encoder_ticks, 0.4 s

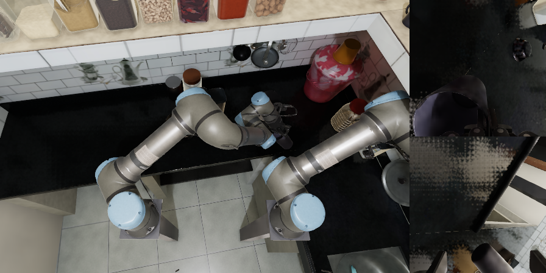R joints 24 -35 82 -84 -75 68, 377 -647 147, -11 81 -57, -60 41 69, 88. L joints 33 -25 71 -161 -123 -34, 454 -402 165, -25 -62 -74, -40 -63 66, 6. Camera -126 43 1276, 46 0 -89, 1 -100 0
2325,1652,2986,1089,1196,2818,88,2428,1766,2858,211,646,1662,6

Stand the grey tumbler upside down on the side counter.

2268,1700,2985,1224,1328,2511,88,2411,1934,2686,-51,460,1622,0
